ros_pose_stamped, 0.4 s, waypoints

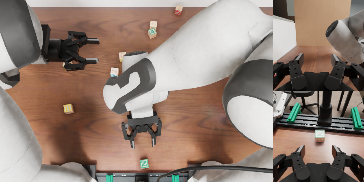R 131 -5 61, -71 -9 -70, -12 99 -1, 60. L 409 156 224, 0 -100 -1, -100 0 0, 60. Camera 31 33 883, 34 -2 -94, -1 -100 1
right_pose: {position: {x: 0.1310, y: -0.0045, z: 0.0607}, orientation: {x: 0.054, y: -0.921, z: 0.025, w: 0.385}}
right_gripper: {position: 0.0600}
left_pose: {position: {x: 0.4093, y: 0.1556, z: 0.2244}, orientation: {x: 0.501, y: -0.502, z: 0.497, w: 0.500}}
left_gripper: {position: 0.0599}

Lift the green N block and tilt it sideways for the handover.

right_pose: {position: {x: 0.1212, y: 0.0035, z: 0.0605}, orientation: {x: 0.055, y: -0.921, z: 0.024, w: 0.386}}
left_pose: {position: {x: 0.4096, y: 0.1555, z: 0.2246}, orientation: {x: 0.502, y: -0.501, z: 0.497, w: 0.500}}
left_gripper: {position: 0.0600}
